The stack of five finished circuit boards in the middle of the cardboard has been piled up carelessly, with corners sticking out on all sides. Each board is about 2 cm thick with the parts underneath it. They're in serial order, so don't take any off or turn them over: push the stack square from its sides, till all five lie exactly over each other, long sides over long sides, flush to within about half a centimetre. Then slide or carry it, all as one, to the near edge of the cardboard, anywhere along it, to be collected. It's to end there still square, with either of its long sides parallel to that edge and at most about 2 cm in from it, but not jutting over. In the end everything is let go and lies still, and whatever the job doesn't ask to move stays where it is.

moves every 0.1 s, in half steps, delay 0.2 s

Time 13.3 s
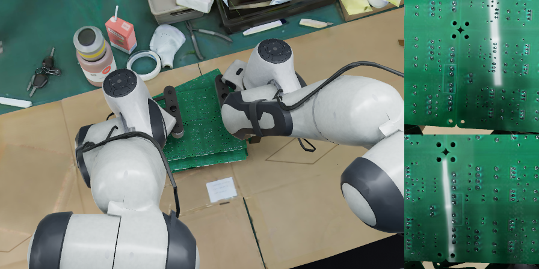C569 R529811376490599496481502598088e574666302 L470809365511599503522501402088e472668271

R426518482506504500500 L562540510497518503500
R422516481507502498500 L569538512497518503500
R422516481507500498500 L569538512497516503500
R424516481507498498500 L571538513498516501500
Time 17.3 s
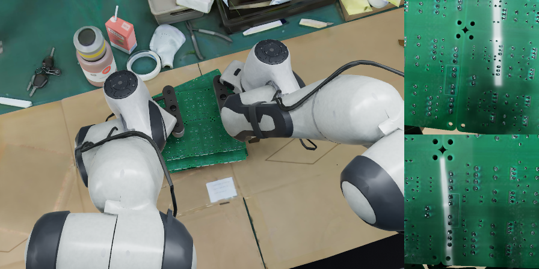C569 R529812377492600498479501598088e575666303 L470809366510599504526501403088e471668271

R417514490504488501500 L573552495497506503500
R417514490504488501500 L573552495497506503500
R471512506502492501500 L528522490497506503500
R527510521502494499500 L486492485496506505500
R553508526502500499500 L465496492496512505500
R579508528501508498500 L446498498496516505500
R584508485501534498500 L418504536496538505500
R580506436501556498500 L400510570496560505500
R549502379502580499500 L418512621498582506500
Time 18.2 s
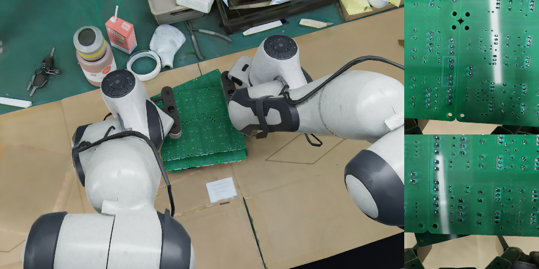C569 R537812381491600497482501598088e577665303 L466809365510599503518501402088e469669272

R523496342505594497500 L441524660500594508500
R492490318505604497500 L498536681500602513500
R475488313505608497500 L543546690502608515500
R479486362504580499500 L549552642500576513500
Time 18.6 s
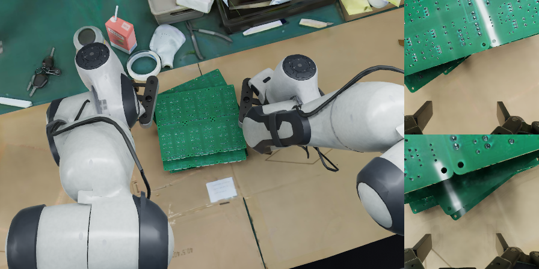C569 R541814364492600500526502597088e579661297 L455804381509600500473502404088e463676279

R460488390506576500500 L581552618502578513500
R467488436506558502500 L553548574503554511500
R446492442506568500500 L578536574505568512500
R453496455506556500500 L553528552503550511500
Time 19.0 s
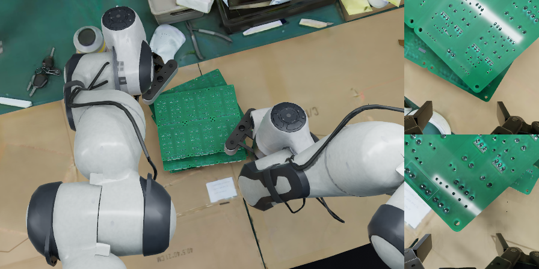C569 R534813343494600503562502579088e577656285 L467807399505600500436503423088e464690289

R427496464506564500500 L575526535502558509500
R406498472507570498500 L594530520500566508500
R404498492507566498500 L587534524498566508500
R412502509506558495500 L571538534496558505500
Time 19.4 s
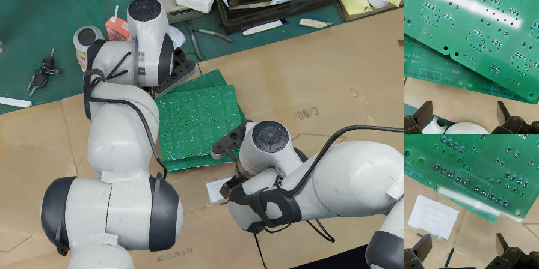C569 R524812335495600504584502554088e574656280 L479807404503600501416503446088e466696292

R440510526504540495500 L540542533496540505500
R466516538504528493500 L518546530494526505500
R487518538506516493500 L502546521496514505500
R498516529506510493500 L497540516498508506500e497560518
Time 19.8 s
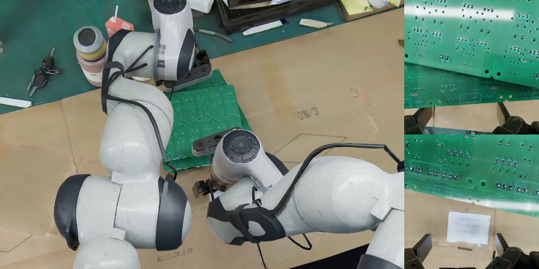C569 R512810334495600505594503533088e569657277 L489807406504600498405503467088e469702293

R501514519506506495500 L497536511498506506500
R500510513506504495500 L498530508
R498508512506504495500 L496528507
R498508512506502495500 L496530507
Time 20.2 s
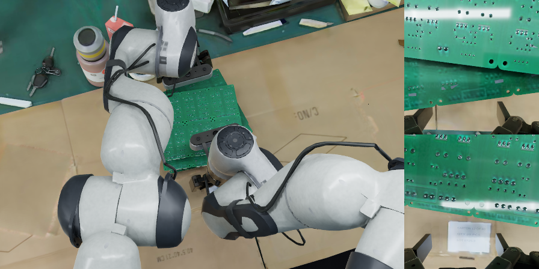C569 R511811336496600506595502531088e567658278 L489809407503600497404502471088e468706295

R498508512506502495500 L496532505
R498508512506502495500 L496534505
R500508513506502495500 L496534505
R500510513506502495500 L496534505
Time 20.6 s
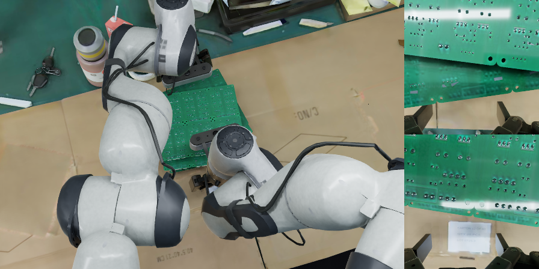C569 R511811336496600506595502530088e567658278 L489808408503600497404502471088e468707295

R500510513506502495500 L496532505
R500510513506502495500 L496532505
R500510513506502495500 L497532503
R500510513506502495500 L497532503
R499508510 L497532503
R498508508 L495532503
R496504505 L495534503
R498502506 L496530505
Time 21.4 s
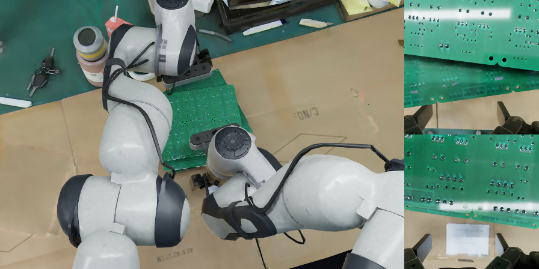C569 R512812337498600507595500530088e566659277 L489809407503600497404502471088e468707295

R498500506 L498524506
R501498504 L498520506
R501498504 L499518504
L499518504
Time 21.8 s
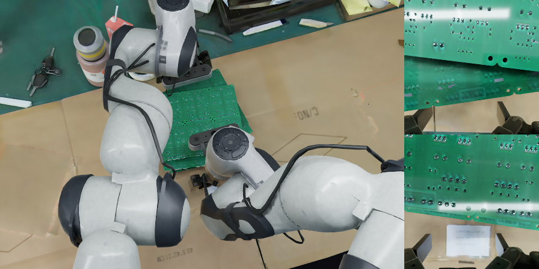C569 R511812337498600508596499530088e565659277 L489810408502600497404501472088e468708295

L499520504
L499520504
L499520504
R497500511 L499530502
R494502521 L499538502
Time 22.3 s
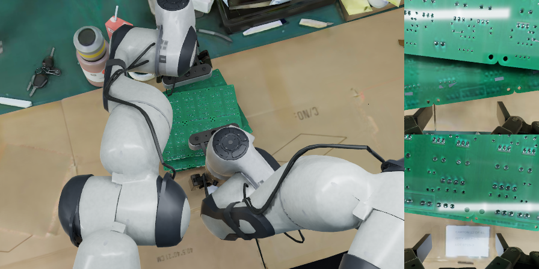C569 R512812338499600508596499530088e565659277 L489810408502600497404501472088e468709296

R502502530 L506534487
R510504536 L510526474499498502500
R520504539498502499500 L513518462498500501500
R525504541 L514510452e485448487
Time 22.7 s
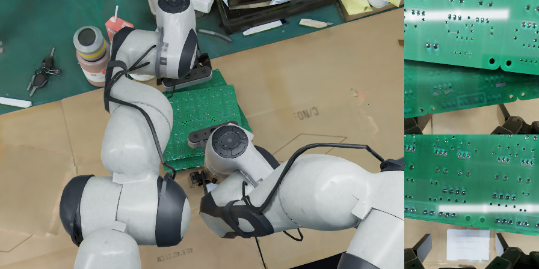C569 R511812340498600509596499529088e565659278 L489813407502600495404501472088e468709296

R528504540 L513502441498500501500e480436484
R527502535 L516496432496498501500
R516502536 L515496423494498500500
R506500537 L513496421493500502500
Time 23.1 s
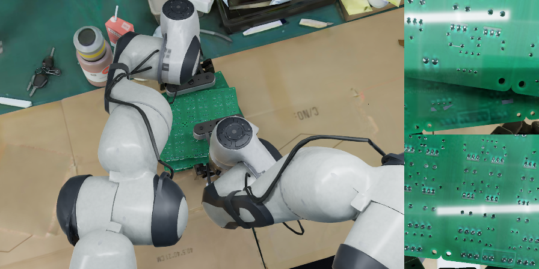C569 R515813345499600509596499526088e565660280 L492815403503600495404501473088e467706295

R497498539501498502500 L512500424491500502500
R490498539 L517502422487502500500
R486496540505498506500 L520504420483504501500e485462487
R483496543507500506500 L522508421483506501500e484470489
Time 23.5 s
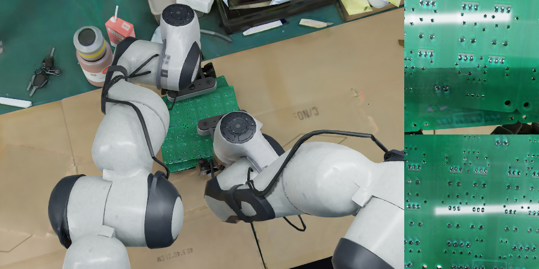C569 R516813347500600508597498526088e565660281 L492814400503600496404502472088e465702294

R480494546507500506500 L524510420481506501500
R479492548508502507500 L525512418479506500500
R478492552508502507500 L523514417479506500500
R478492554510504507500 L523514415479506502500
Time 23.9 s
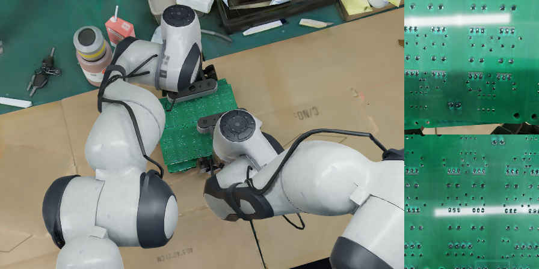C569 R516813348499600509597498526088e565661281 L493813398504600495404502474088e464701294

R477490556510506507500 L525514416479508502500
R476490558510508509500 L526516414480512502500
R478490554508510507500 L525516416482512503500e490478493
R478490554506512508500 L527516416482514503500e488478492
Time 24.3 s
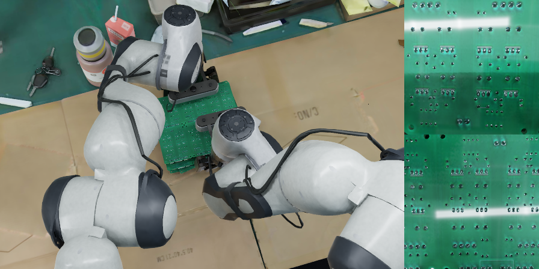C569 R515813349499599510597498525088e564661281 L494813397504600493403502474088e463700294

R477490556508512507500 L527516416481512501500
R478490558508510507500 L525518418481510501500
R478490560508508507500 L522520419481508501500
R480490561508508507500 L520520420480508502500
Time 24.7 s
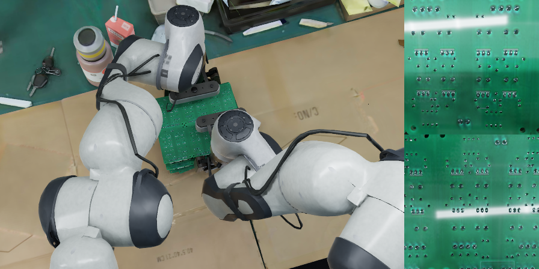C569 R515813348499600510597498523088e564661281 L495813397503600493403502477088e462700294

R480488561508506507500 L520520420480508502500
R480488561508506507500 L520520420480508502500
R480488561508506507500 L520520420480508502500
R480488561508506507500 L520520420480506502500
R479488563508502507500 L518520420480502502500
R480488567508496507500 L514520419480496502500
R479488569510490507500 L512520418480492502500
R479488571510486507500 L508520417479488500500
R478488573510482509500 L506520416481486501500
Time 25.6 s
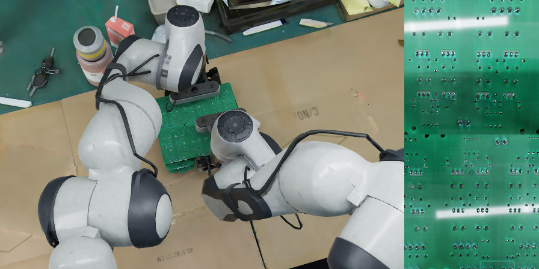C569 R515813348499600510597498524088e564661281 L495813396503600493403501475088e461700294

R480488573510480509500 L504520418481484501500
R482486574510480509500 L504518418483482501500
R483486572510480509500 L505516420484480499500
R483486570510486507500 L508514423485486500500
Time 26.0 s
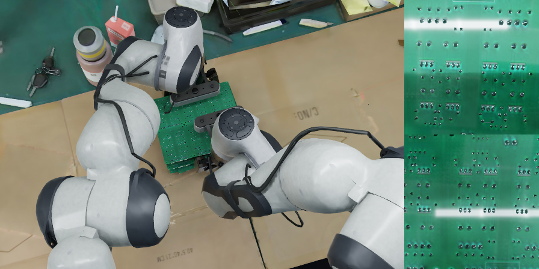C569 R515813350498600509595499532088e564661282 L493814395503600492405501469088e461700293

R482486568510490507500 L512512426485490500500
R480486565510492507500 L517512428486494498500
R479486563510494507500 L519512429486494498500
R479486563510494507500 L519512429486496498500
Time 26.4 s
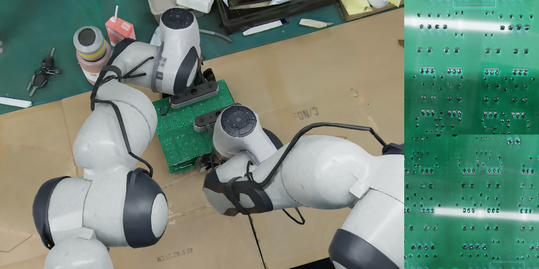C569 R515813351498600509593499536088e565661283 L492814394504600491407500464088e460699293

R479486563510496507500 L521512429486496498500
R479486563510496509500 L521512429486496498500
R479486563510496509500 L521512429486496498500
R498490520503494505500 L499502475496496501500
R516492480496494501500 L477494520505494504500
R526494449496486501500 L458494542509488505500
R537494419496478501500 L442494562513480506500
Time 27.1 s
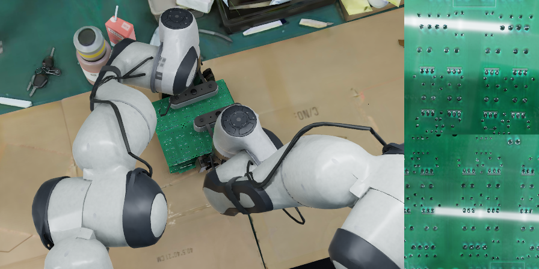C569 R515813351498600509593499536088e565661283 L491814394504600491407500464088e459699293

R557490421498456501500 L421502547511458505500
R574484435499438504500 L408512527506438502500
R599480482498420506500 L390520490502416499500
R587478503496436505500 L420518480501434496500
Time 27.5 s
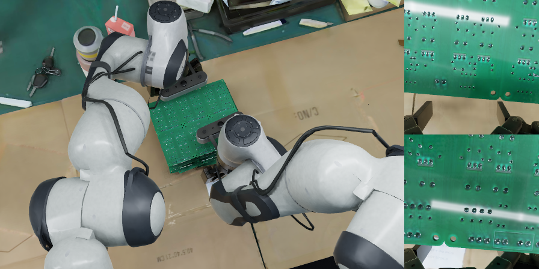C569 R521815343499600508586497551088e568660283 L480811401500600497413499450088e457699293

R598476534498432506500 L409514454499426496500
R569478527498448506500 L443506454499446496500
R569482550498434506500 L437498410499428496500
R547484537498446506500 L460494419499444498500
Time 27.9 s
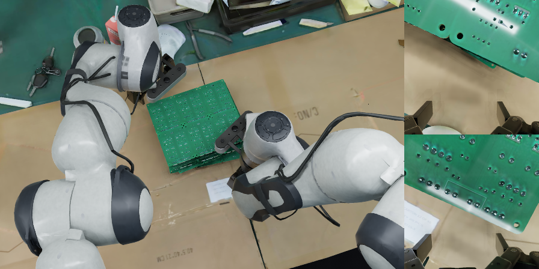C569 R534815347496600506564498577088e575657287 L465815400503600497435500424088e453697292

R556486565498430506500 L446494381497424497500
R540488554496444505500 L461490401497442497500
R525490591497426503500 L471492366499424496500
R508496626495410503500 L487492335500406494500
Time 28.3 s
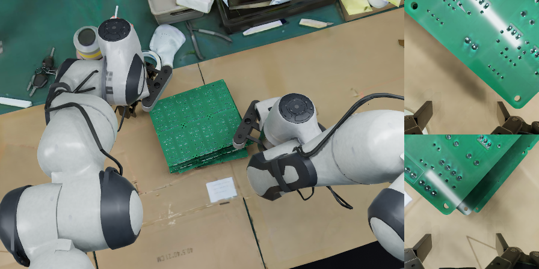C569 R544813356494600505538498593088e580658292 L458815391505600497461500408088e450688287

R473502638495402503500 L518494322499398496500
R447512641496404501500 L540490318499400498500
R428518606496420501500 L554484353499416502500
R418522571496436501500 L560480391501432502500
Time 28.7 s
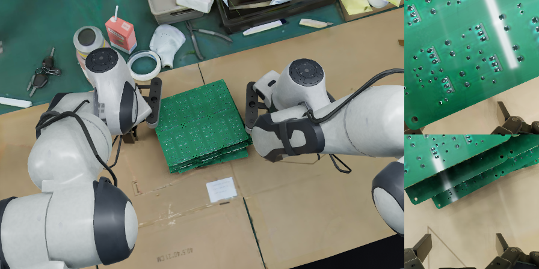C569 R544810375493600502494498600088e582661299 L459816373509600500504499400088e452677280

R429518535495456503500 L548482431501452502500
R443512514495470503500 L532486457504466501500
R461504499495480503500 L519490479504478501500
R467498490495488503500 L514492489504484501500
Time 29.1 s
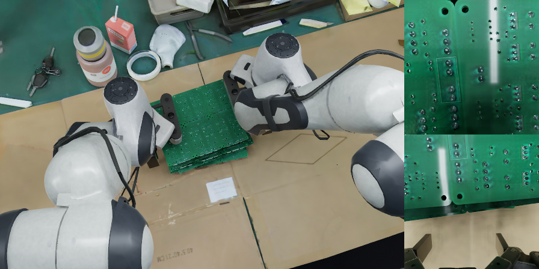C569 R534814384493600500469498595088e579668307 L469815361508600501529499404088e457669274

R469494484495492503500 L514494494502488501500
R466494481496494501500 L521492498502490501500
R468496482496496501500 L523492501502492501500
R470496481 L524492503504494499500
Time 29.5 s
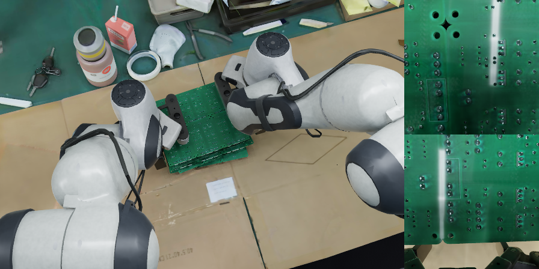C569 R530814383493600499466499594088e578669308 L471815361508600501532499405088e459669273

R474496482495500503500 L529492507
R468496480494502505500 L535492508505498497500
R463496476494504505500 L540490512
R457496475494504505500 L546490514505500497500
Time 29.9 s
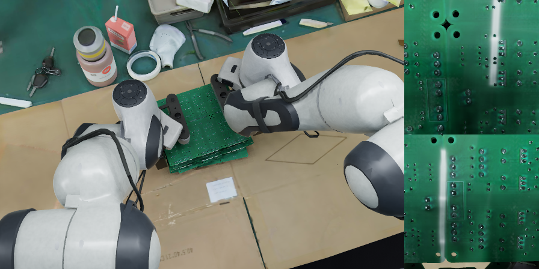C569 R529813383493600499465499594088e577669308 L471815361508600502532499405088e459669273

R452496471496504507500 L548492514506500495500
R448496470496504507500 L545496511504500495500
R446494465496510507500 L542498513504504495500
R445494461496514507500 L543498517503510497500
